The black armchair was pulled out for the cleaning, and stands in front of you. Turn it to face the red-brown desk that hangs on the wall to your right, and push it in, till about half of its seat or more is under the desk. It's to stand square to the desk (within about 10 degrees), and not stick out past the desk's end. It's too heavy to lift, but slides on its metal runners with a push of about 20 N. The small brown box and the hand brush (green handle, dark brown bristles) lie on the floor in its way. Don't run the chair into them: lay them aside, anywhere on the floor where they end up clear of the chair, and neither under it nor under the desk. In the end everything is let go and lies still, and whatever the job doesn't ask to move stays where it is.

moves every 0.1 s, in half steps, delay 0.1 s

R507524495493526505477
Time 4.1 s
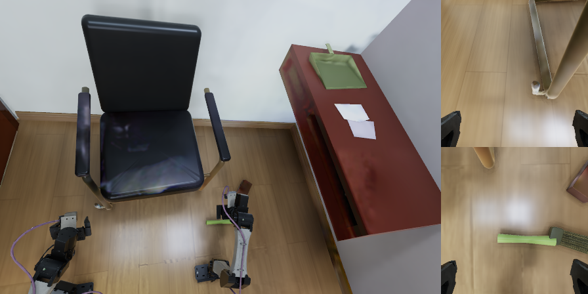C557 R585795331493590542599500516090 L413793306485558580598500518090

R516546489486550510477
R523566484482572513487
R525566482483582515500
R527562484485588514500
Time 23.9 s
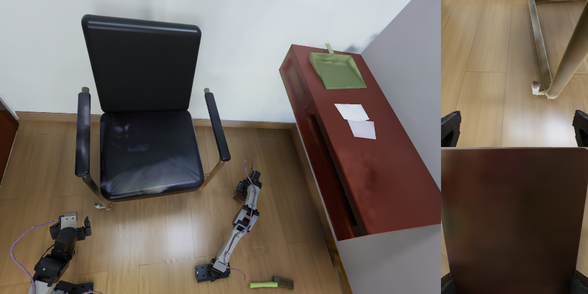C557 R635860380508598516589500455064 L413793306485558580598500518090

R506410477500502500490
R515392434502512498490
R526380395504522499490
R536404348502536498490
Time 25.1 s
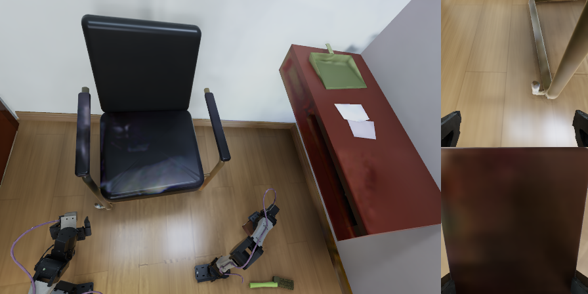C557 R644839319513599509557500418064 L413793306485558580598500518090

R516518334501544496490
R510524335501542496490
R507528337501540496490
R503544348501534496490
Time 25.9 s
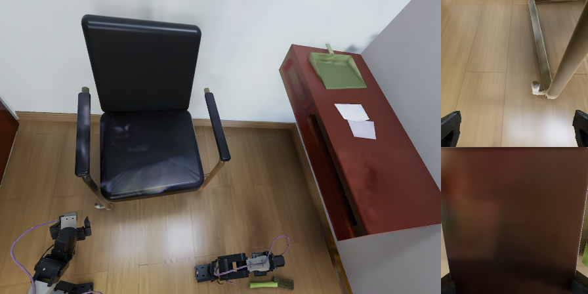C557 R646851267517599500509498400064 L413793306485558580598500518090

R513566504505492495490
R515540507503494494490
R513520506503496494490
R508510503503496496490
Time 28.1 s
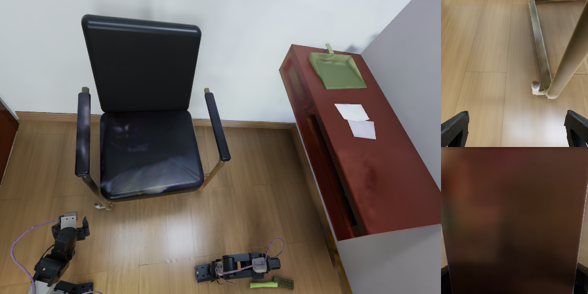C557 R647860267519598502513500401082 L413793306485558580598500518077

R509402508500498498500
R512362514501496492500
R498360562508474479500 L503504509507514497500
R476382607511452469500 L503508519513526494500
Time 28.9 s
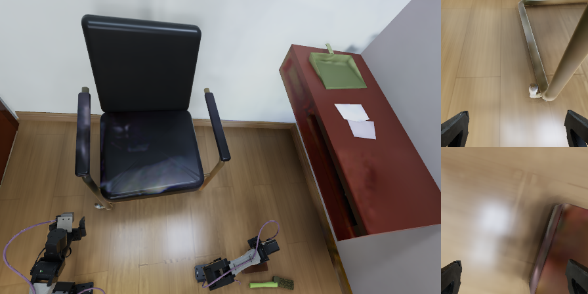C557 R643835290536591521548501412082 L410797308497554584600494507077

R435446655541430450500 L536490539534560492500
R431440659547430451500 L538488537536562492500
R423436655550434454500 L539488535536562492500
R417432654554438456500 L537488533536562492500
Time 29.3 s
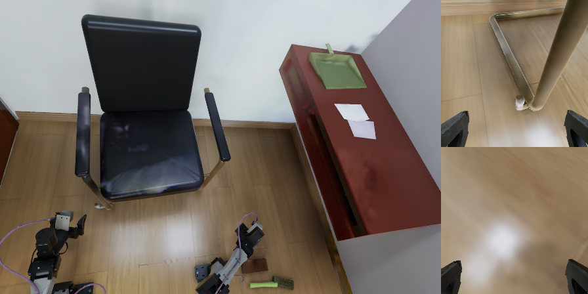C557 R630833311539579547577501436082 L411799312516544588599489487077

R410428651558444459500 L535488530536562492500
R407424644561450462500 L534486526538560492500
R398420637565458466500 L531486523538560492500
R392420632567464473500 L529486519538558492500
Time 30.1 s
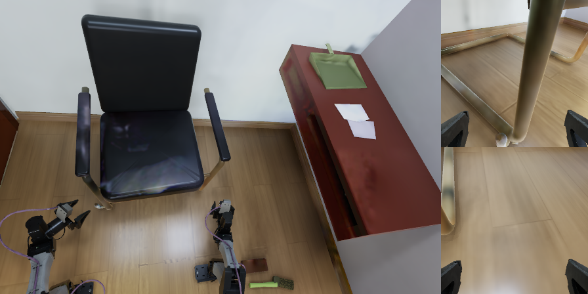C557 R587830352507541591600491497082 L415803323563517576578486438077

R372400561576488517500 L535486518537552494500
R389398568571492524500 L548478528535546496500
R442402555557500524500 L541472519529534499500
R477396539549506522500 L529464507524522502500
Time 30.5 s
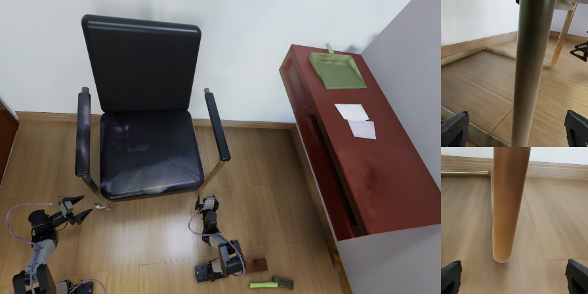C557 R565831359493524597599490509082 L417807328577506564564489424077

R499400518539508519500 L513468496518512503500
R500422512530506515500 L507480495510508502500
R498440510522504514500 L505488497504506501500
R497446508518504511500 L502492498502506500500
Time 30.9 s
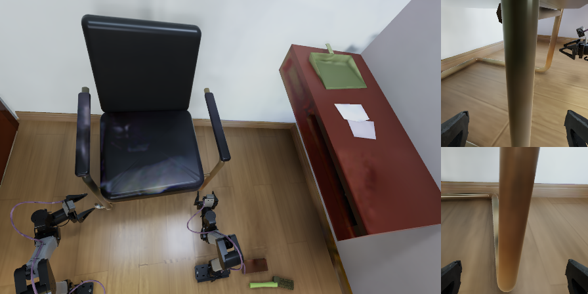C557 R563824363494510599600494507082 L420804329581501558558497419077

R497456506514502511500 L502494498
R497472504509502506500
R500482500506502503500
R500490500 L500504500
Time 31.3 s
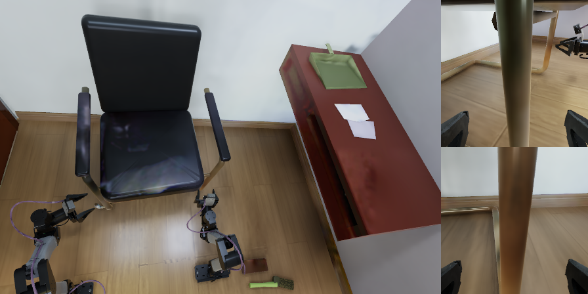C557 R562818364495503600600498505082 L420802328583500556556499417077

L500504502
L500504502
L498504502
L500504502
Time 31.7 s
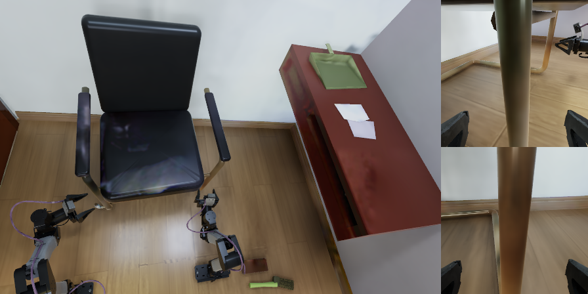C557 R562817364496502600600499504082 L420802328583501556556498417077

hold
R500504500
R500504500
R500504500
R500504500
R500504500
R498504524498498500472 L522500516500500500478
R496504546498498500472 L540500527500500500478
R496508546498498500485 L538500527500498500488
R497524544494498499500 L532498528
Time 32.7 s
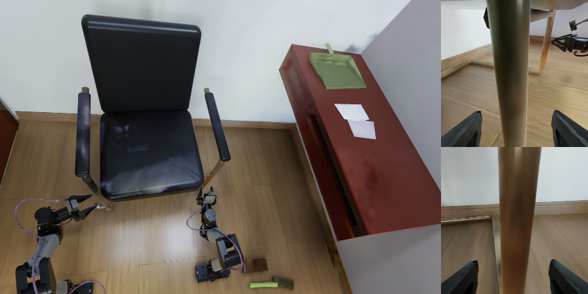C557 R562814368496499600600499504055 L425803330584501553553498416056

R498530536492498497500 L524498528502494500500
R496526538492498497500 L523498530502494500500
R496522534492498499500 L524498526
R498524522492498499500 L513496518502494498500
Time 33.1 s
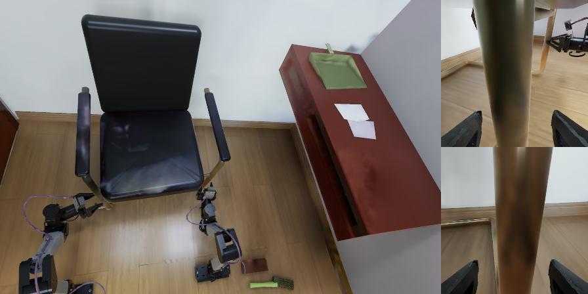C557 R561814374496499600600499504055 L430803333584501554554498416055

R499528518492498497500 L509494516502494498500
R501532516492498497500 L509494516
R501532520492498497500 L511492516
R501526520492498499500 L513492516
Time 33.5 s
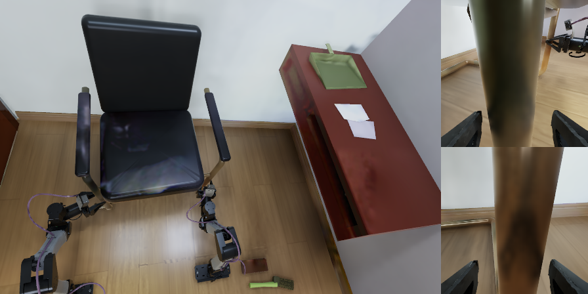C557 R561814377496499600600499504055 L433804335584501554554496416055

R498524522494498499500 L512492514
R499524518492498499500 L510492512
R500530512492498497500 L505492509
R503530507492498497500 L501492508
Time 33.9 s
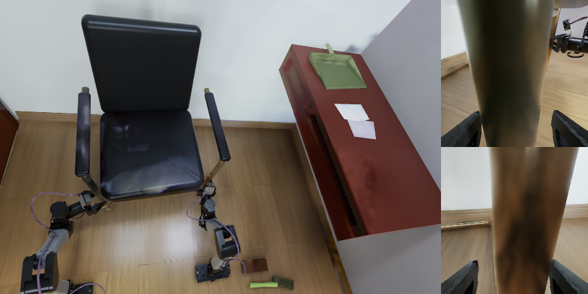C557 R561814379496499600600499504055 L435804337584501554554496416055

R501530506492498499500 L499492506
R501528504492498499500 L499492504
R501528504492498499500 L501492504
R501524504494498499500 L501492504
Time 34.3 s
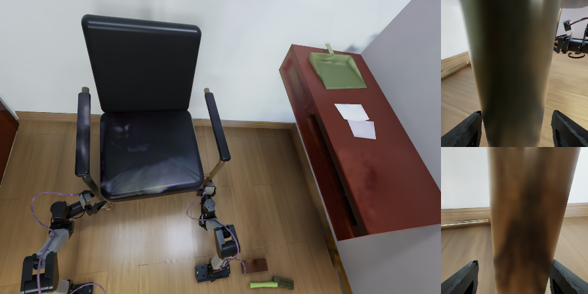C557 R561815380495500600600499505055 L435804337584501555555496417055

R502516502 L502492502
R500506502 L500494502
hold
hold
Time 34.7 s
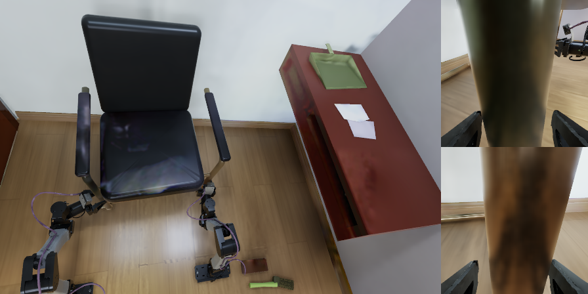C557 R561818380495503600600498505055 L435803338583500556556498417055

hold
hold
hold
R500498500500502500495 L500500500500500502495
R500498500500502500495 L500500500500500502495
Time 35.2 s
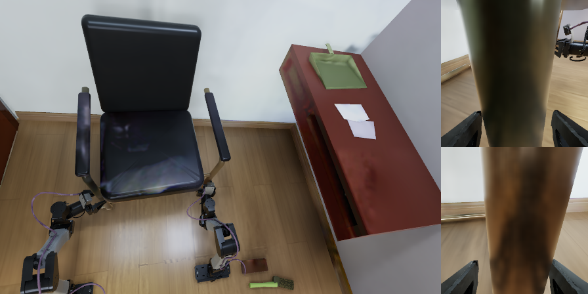C557 R561818380495503600600499505054 L435803338583500556556498417054

R500498500500502500490 L500502500500500500490
R500500500500500500490 L500504498500500500490
R500500498500500500490 L500502498500500500490
R500500498500500500490 L500502498500500500490
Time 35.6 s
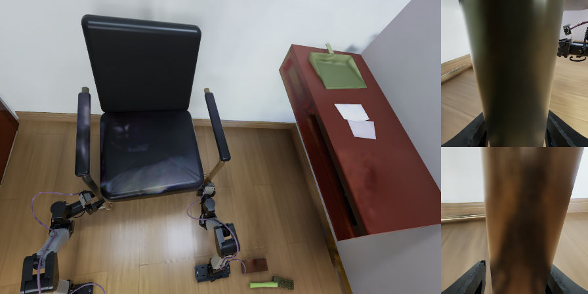C557 R561818380495503600600499505043 L435803338583500556556498417043

R500500498500500500490 L500502498500500500490
R500500500500500500490 L500502498500500500490
R500500498500500500490 L500502498500500500490
R498500500500500498490 L500502498500500500490
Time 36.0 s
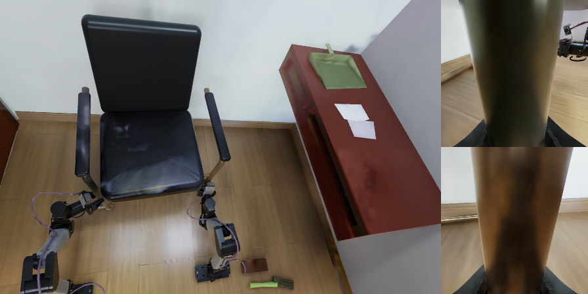C557 R562818380496503600600499504031 L435803338583500556556498417031

R498500500500500498495 L500502498500500500495
R498500500500500498495 L500502498500500502495
R498500498500500498495 L500502498500500502495
R498500500500500498505 L500502498500500502505
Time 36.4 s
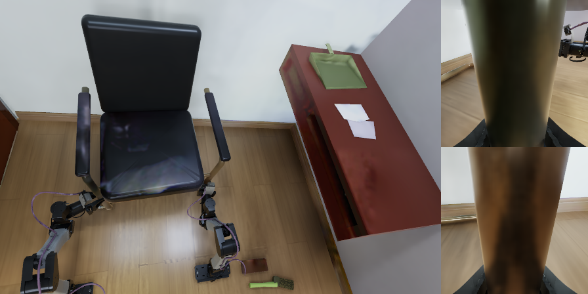C557 R562818380496503600600500504031 L435803338583500556556497417030

hold
hold
hold
hold
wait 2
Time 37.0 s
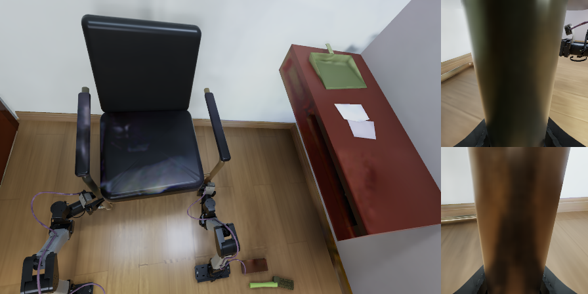C557 R562818380496503600600500504031 L435803338583501556556497417030

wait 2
R496502497500498498500 L511504484502512500500
R493504495498496498500 L522504467500522500500
R491504494 L532504453500532500500
R489506492498494498500 L541506436500540500500
R487506482498492498500 L549506413500542500500
R485506471498488498500 L557506392500544500500
R484506461498484498500 L565508369500544500500
R481504456498480498500 L573508356500546500500
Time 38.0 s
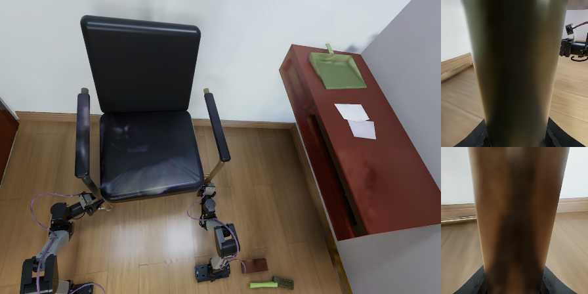C557 R561818380495502600600500505031 L435803337582501557557497418030

R482502460499478496500 L580508353500546500500
R482502464499476496500 L585508356500546500500
R480500472499472496500 L591506357500544500500
R480496476501470496500 L598508354500544500500
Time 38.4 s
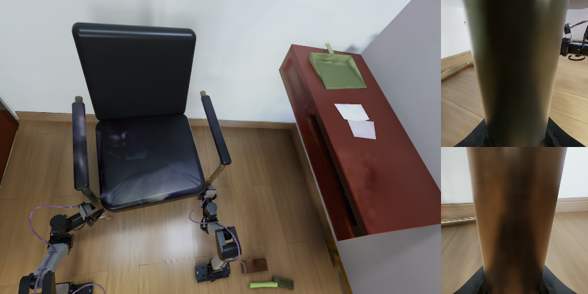C557 R562818375491502600600501509030 L438803324580501561561497420030

R471492481503466496500 L600506355502544500500
R460486485503460496500 L601504359502542500500
R447486489505456495500 L600504365502538500500
R437484491505450495500 L599502371502536498500
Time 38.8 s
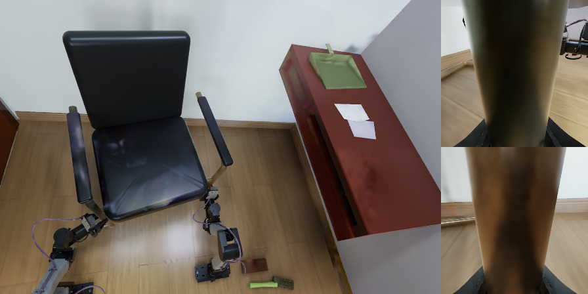C557 R563818374485502599599501515030 L443803315577502564564497423030

R429484498505448495500 L598502377504532499500
R422484503505444495500 L599500385504530499500
R415484512507442495500 L600498391504526501500
R408486517507438495500 L600498399502522500500
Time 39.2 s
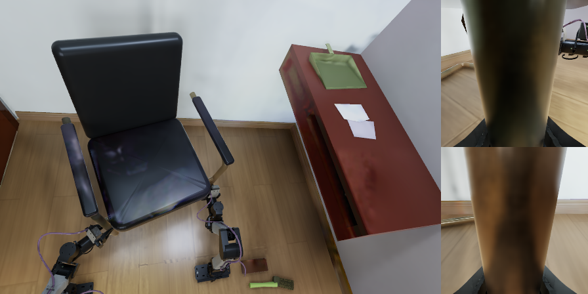C557 R564817376476503597597502524030 L451803303571501570570498429030

R399486521507436495500 L597496407502518500500
R393488522505436495500 L592496414502516500500
R500500500500500500500 L500500500500500500500
R500500500500500500500 L500500500
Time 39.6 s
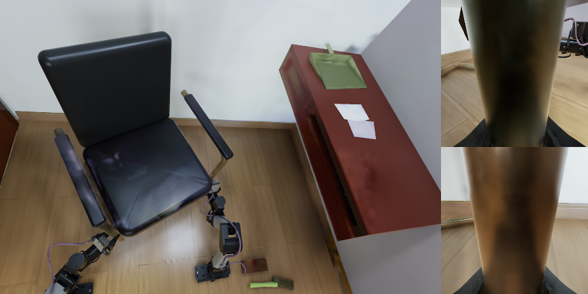C557 R562817383467502594594502533030 L459803297566502575575498434030

R501498482 L493504505500510500500
R501500484 L493500505
R501500484 L491500505
R501500484 L493500505
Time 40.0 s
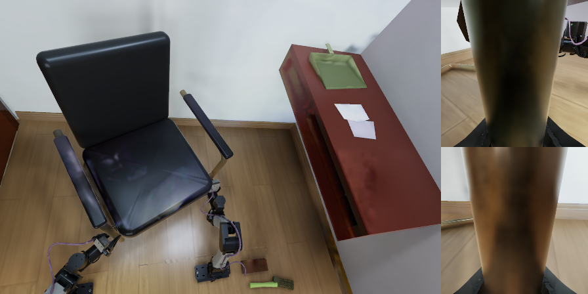C557 R562817383467502594594502533030 L459803296569502573573498431030

R501500484 L493500507
R485496483501492496500 L508500489502510500500
R469494481501486494500 L525498474504522499500
R453490480503480494500 L540498456504534499500
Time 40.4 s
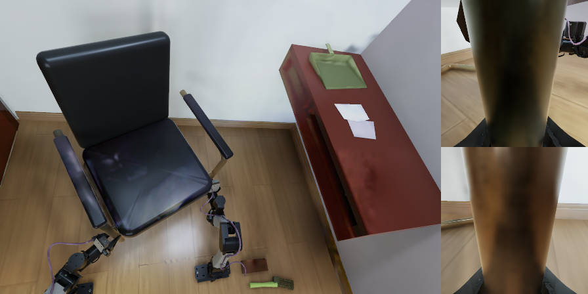C557 R562817383467502594594502533030 L459803296569502572572498431030

R439486477505474495500 L553502440504546499500
R429486486505468495500 L560502435504542501500
R420486495505462495500 L571502429504540501500
R410486503505458495500 L577504426502534500500
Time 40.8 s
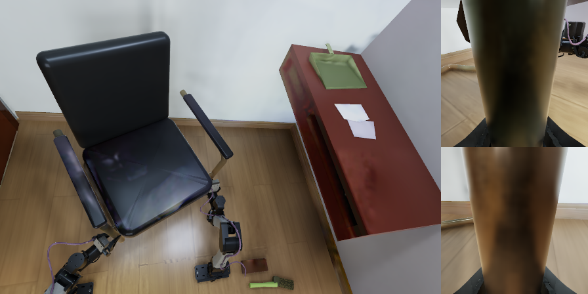C557 R562817383467502594594502533030 L459803296569501572572498431030

R398486513505452495500 L586504423502532500500
R388486517507446495500 L588504424502530500500
R379486520507442495500 L588504426502530500500
R500500500500500500500 L500500500500500500500
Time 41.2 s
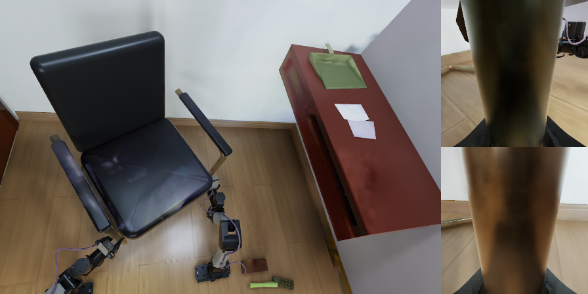C557 R560817388463502593593502537030 L463803294565501576576498435030

R500500500500500500500 L500500500
R499502492 L500504500498506502500
R497500493 L507504497
R497500493 L504504499
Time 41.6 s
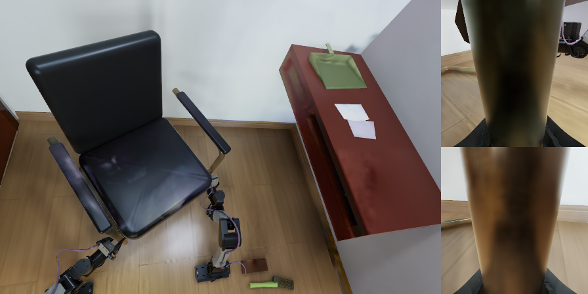C557 R559817389462502592592502538030 L464803293565501576576498435030

R497500493 L504504499
R470498487502488498500 L521504483500516502509
R443496480503476496500 L538502466500530502500
R418494472503466496500 L553502450500542502500
R393492462505456497500 L564502434500552502500
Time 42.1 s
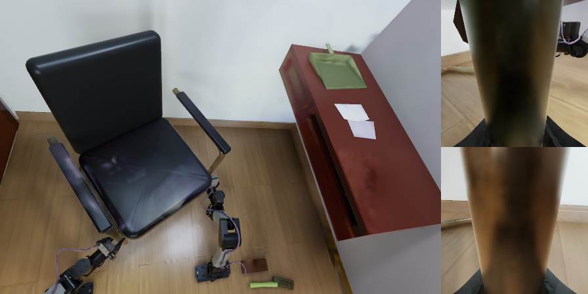C557 R559817389462502592592502538030 L464803293565501576576499435031

R383490470505450497500 L573502429498552500500
R372490476505446495500 L582502423498552500500
R364492487505442495500 L589500420498548500500
R359492496505438497500 L595500419498548500500
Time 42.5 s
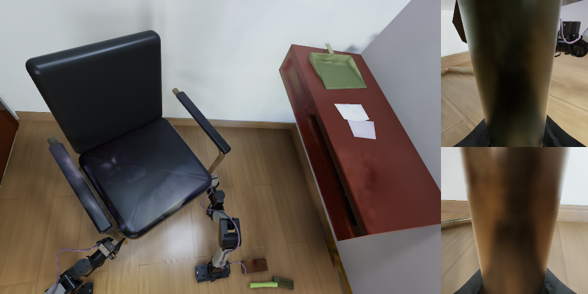C557 R559818390461503592592502539030 L465803293565501576576500435031

R352492499505436497500 L597498419498546500500
R500500500500500500500 L500500500500500500500
R500500500500500500500 L500500500
R498502488 L498504498
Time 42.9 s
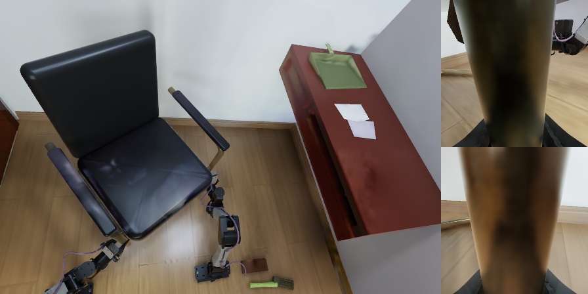C557 R557817393459503591591502540030 L468803291565501576576502435031

R496502487 L505504495
R496502489 L503504496
R500508490500516498514 L503504496494500497514
R502514490503534496507 L503504494493500495500
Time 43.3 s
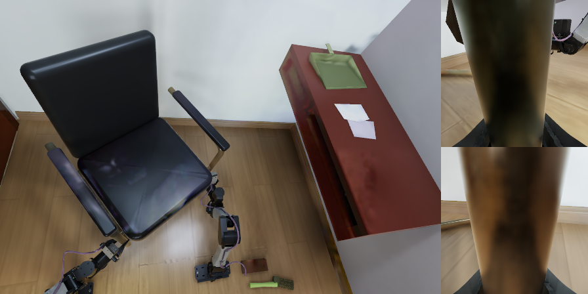C557 R557818393460503592592502540032 L468804291566502575575503434034

R507520495506564499500 L505500495493500491496
R518518501510586502500 L505492497496500487492
R486522500510574504500 L517488485496510487495
R454526498510556504500 L531488471496520487500
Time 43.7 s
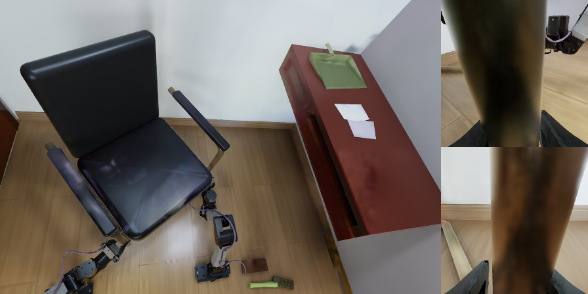C557 R559820393491500600600497509038 L469806290566505575575504434035

R408520493504512503500 L546486455496532487500
R366518487500472502500 L561486437494544487500
R333518492496444499500 L577486428494546487500
R305518499496428499500 L593486420494548487500
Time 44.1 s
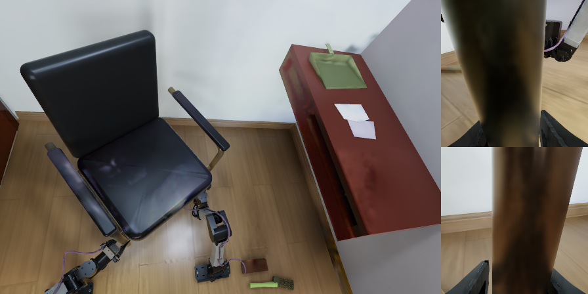C557 R560820393516495599599498484038 L469806290565505576575504434036

R295518510496424497500 L599482419496544487500
R287518515494418497500 L605480420498544488500
R280520516494414497500 L606480425498542488500
R275520511492410497500 L603480430498538488500
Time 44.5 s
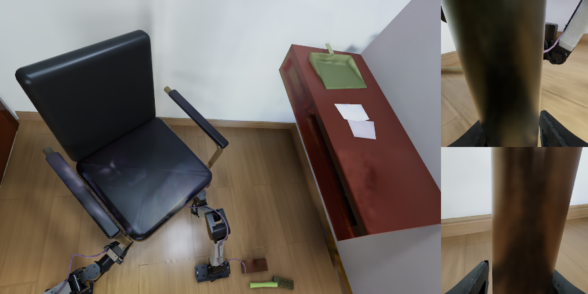C557 R558820398517493598599499483038 L473806289563503578578503437036

R269522508492408497500 L600478436496534489500
R266522505493404495500 L597478439496532489500
R260522502493402495500 L597476441496532489500
R257524499493402495500 L596476445498530488500
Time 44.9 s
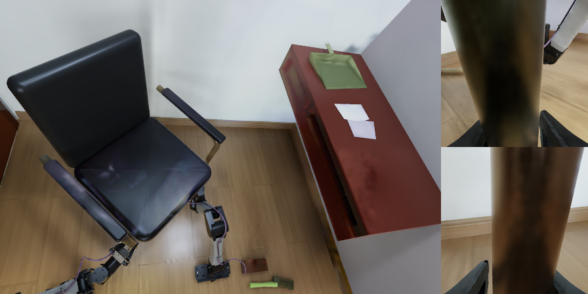C557 R554820404512493599599499488039 L478806288559504580580504441036

R253524495493400495500 L598476448498528486500
R250526492493400495500 L597474452498528486500
R247526488491398494500 L597474454498528486500
R243526483491398494500 L599476456498528488500
